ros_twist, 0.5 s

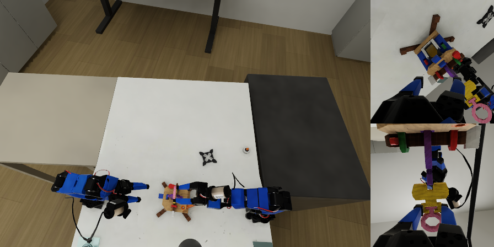R 0 -5 189, 2 100 3, -100 2 4, 28. L -6 123 146, -4 -73 -68, 71 -50 49, 45. Camera -90 -19 824, 47 2 -88, 8 -100 2

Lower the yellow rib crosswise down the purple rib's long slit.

right_twist: {linear: {x: 0.002, y: 0.002, z: -0.020}, angular: {x: -0.02, y: 0.05, z: 0.00}}
right_gripper: {position: 0.000}
left_twist: {linear: {x: 0.000, y: 0.000, z: 0.000}, angular: {x: 0.00, y: 0.00, z: 0.00}}
left_gripper: {position: 0.046}
